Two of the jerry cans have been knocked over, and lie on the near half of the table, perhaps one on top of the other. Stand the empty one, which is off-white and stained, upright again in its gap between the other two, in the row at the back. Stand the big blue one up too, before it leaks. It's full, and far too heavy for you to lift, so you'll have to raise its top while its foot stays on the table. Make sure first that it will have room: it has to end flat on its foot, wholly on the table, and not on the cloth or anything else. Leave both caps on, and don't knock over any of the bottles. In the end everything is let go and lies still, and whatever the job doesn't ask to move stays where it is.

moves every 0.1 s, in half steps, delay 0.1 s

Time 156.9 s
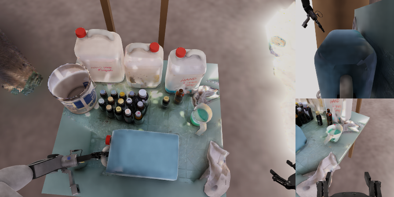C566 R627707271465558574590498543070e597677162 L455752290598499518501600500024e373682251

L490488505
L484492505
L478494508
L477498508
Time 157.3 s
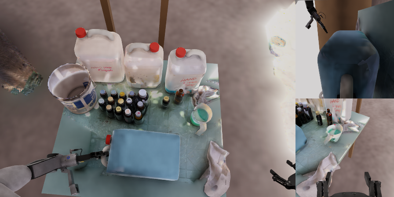C566 R627707271465558574590498543070e597677162 L454749290598498517502600500024e372681250

L477502510e491498481
L478504508e493502482
L500500500500500500490
L500500500
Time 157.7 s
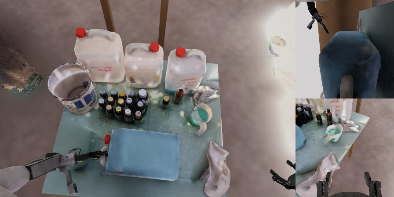C566 R627707271465558574590498543070e597677162 L453748290599497517503600500024e372680248

L508504497
L518506495
L516506497
L512508497
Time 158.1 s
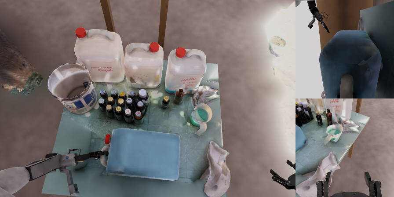C566 R627707271465558574590498543070e597677162 L455747290598496518504600500024e371680248

L506508498
L506508498
R490506501500498500460 L506508498
R480512503500496500460 L506508498
